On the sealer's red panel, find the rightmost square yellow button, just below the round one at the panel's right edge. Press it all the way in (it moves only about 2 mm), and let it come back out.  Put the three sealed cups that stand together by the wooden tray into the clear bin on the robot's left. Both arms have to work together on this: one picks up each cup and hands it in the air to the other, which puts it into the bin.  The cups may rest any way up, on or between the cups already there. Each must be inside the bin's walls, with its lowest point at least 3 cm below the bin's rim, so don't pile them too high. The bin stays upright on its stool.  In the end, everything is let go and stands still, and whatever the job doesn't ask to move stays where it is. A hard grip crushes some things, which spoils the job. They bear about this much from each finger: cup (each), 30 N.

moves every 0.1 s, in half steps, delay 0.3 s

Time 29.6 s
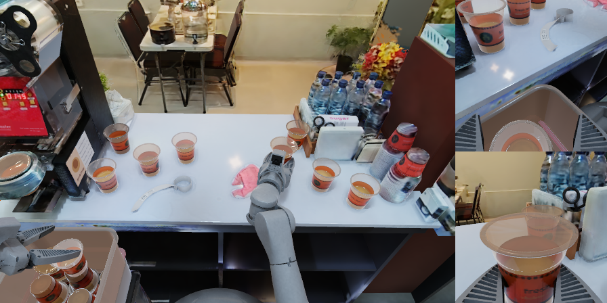C543 R551680435531534589594500467067e535673280 L388691357543567561582500442118e376617226

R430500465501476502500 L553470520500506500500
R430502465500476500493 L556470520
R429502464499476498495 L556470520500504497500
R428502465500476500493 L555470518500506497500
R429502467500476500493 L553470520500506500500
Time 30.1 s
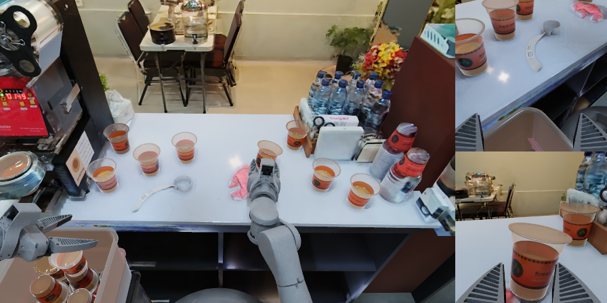C543 R534679427512533594599501487061e541676270 L401684361545568558579500439118e374615229

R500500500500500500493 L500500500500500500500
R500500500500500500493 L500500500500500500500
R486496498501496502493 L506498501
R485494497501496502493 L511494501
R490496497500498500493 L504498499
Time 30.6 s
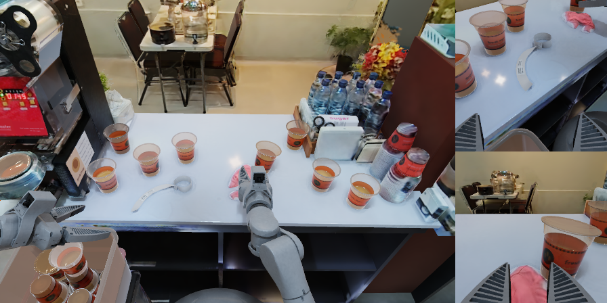C543 R524680422500534594600501500047e545677265 L409679365546568558578500437118e373615233

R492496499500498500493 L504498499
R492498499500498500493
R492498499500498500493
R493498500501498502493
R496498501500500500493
